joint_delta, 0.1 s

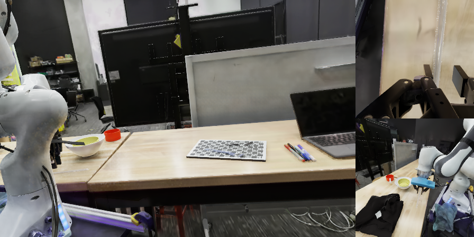R joints 29 -20 14 -173 11 154 99, 235 195 43, 0 0 -100, 91 40 0, 32. Camera -376 -596 375, 90 37 -23, 36 -93 -11

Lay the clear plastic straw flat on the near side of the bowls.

R512349502481504412515499
